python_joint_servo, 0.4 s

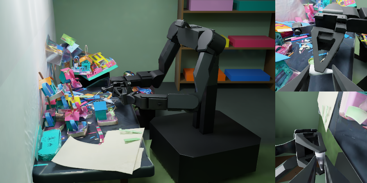R joints -26 5 7 -68 -83 0 88, 466 -43 116, -3 97 -25, 7 -25 -97, 14. L joints 29 -16 -37 72 28 -47 -13, 462 -33 115, 26 -93 -25, -96 -26 0, 39. Camera 990 1686 810, -32 -88 -34, -94 34 0
right.servo_j([-0.447, 0.089, 0.119, -1.193, -1.449, -0.006, 1.544])
right.gripper.move(0.014)
left.servo_j([0.514, -0.286, -0.639, 1.263, 0.497, -0.825, -0.232])
left.gripper.move(0.039)

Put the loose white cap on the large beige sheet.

right.servo_j([-0.446, 0.090, 0.119, -1.195, -1.449, -0.017, 1.540])
right.gripper.move(0.031)
left.servo_j([0.513, -0.285, -0.637, 1.269, 0.496, -0.824, -0.226])
left.gripper.move(0.019)
